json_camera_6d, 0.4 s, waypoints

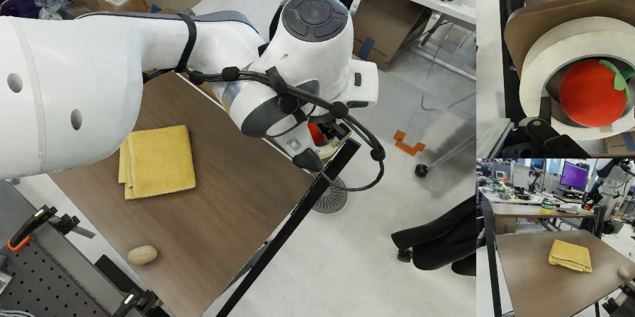R 167 -65 642, 25 26 93, -62 -70 35, 66. Camera 710, 0 -45 -89
{"arm": {"position": [0.167, -0.065, 0.642], "rotation": [-0.748, 0.663, 0.015, -0.616, -0.703, 0.355], "gripper": 0.066}}

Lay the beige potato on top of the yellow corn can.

{"arm": {"position": [0.140, -0.071, 0.592], "rotation": [-0.756, 0.654, 0.019, -0.605, -0.709, 0.363], "gripper": 0.066}}
